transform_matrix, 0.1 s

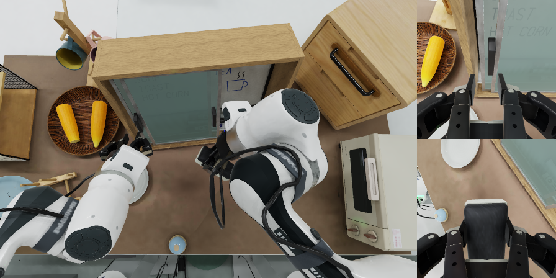R 514 4 247, -20 40 -90, 82 -43 -37, 49. L 573 229 242, 62 8 -78, 12 -99 0, 33. Camera 472 21 891, 15 -2 -99, 0 -100 2
right matrix: 0.531 0.823 -0.201 0.514 0.813 -0.427 0.397 0.004 0.241 -0.374 -0.895 0.247; gripper: 0.049
left matrix: 0.772 0.120 0.624 0.573 0.094 -0.993 0.075 0.229 0.629 0.001 -0.778 0.242; gripper: 0.033

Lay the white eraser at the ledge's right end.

right matrix: 0.377 0.919 -0.115 0.518 0.899 -0.332 0.287 -0.031 0.225 -0.211 -0.951 0.231; gripper: 0.009
left matrix: 0.766 0.109 0.633 0.590 0.083 -0.994 0.070 0.222 0.637 -0.002 -0.771 0.233; gripper: 0.032
